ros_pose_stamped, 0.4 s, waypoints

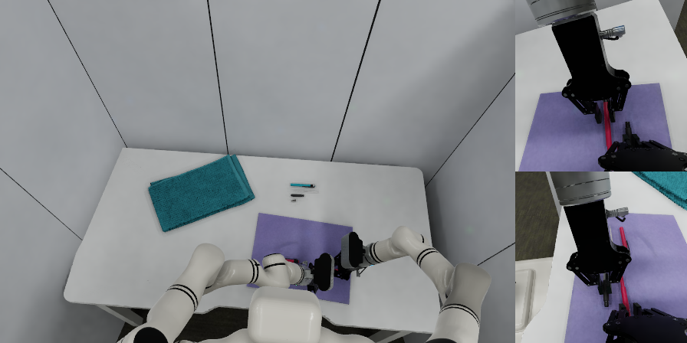R 323 -169 35, 2 49 -87, 100 -4 0, 17. L 291 -127 25, 19 -46 -87, -97 4 -24, 9. Camera -44 44 1316, 48 3 -87, 5 -100 -1
right_pose: {position: {x: 0.3229, y: -0.1691, z: 0.0353}, orientation: {x: -0.697, y: -0.670, z: -0.184, w: 0.176}}
right_gripper: {position: 0.0173}
left_pose: {position: {x: 0.2911, y: -0.1266, z: 0.0254}, orientation: {x: 0.648, y: -0.717, z: 0.243, w: 0.083}}
left_gripper: {position: 0.0092}

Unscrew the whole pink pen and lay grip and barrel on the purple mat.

right_pose: {position: {x: 0.3218, y: -0.1903, z: 0.0462}, orientation: {x: -0.697, y: -0.670, z: -0.184, w: 0.176}}
right_gripper: {position: 0.0164}
left_pose: {position: {x: 0.2891, y: -0.1302, z: 0.0198}, orientation: {x: 0.643, y: -0.722, z: 0.243, w: 0.081}}
left_gripper: {position: 0.0242}
